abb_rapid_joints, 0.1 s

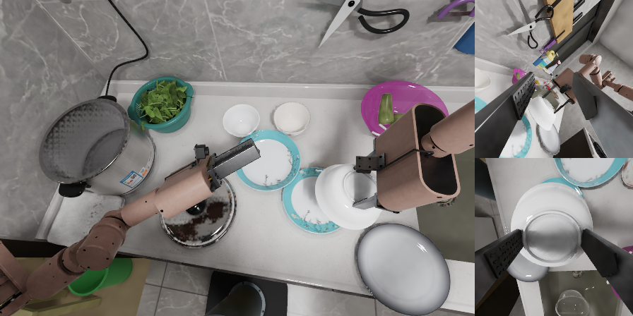R joints -9 52 7 -87 93 85 -37, 415 -294 184, -5 20 -98, 99 -8 -7, 79. L joints 61 80 140 96 108 8 -8, 430 -61 288, 52 -84 18, -62 -22 75, 51. Camera 244 -120 684, 38 19 -91, 15 -98 -14
T_ROB_R: MoveAbsJ [-8.8,52.2,7.3,-86.7,93.1,84.7,-36.7], vmax, fine, tool0;
T_ROB_R: g_MoveTo 79.4;
T_ROB_L: MoveAbsJ [61.2,79.9,139.7,96.0,107.5,7.9,-7.8], vmax, fine, tool0;
T_ROB_L: g_MoveTo 50.5;

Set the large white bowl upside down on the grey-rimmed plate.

T_ROB_R: MoveAbsJ [-8.7,52.2,7.0,-86.8,93.0,84.5,-36.6], vmax, fine, tool0;
T_ROB_R: g_MoveTo 68.6;
T_ROB_L: g_MoveTo 50.3;
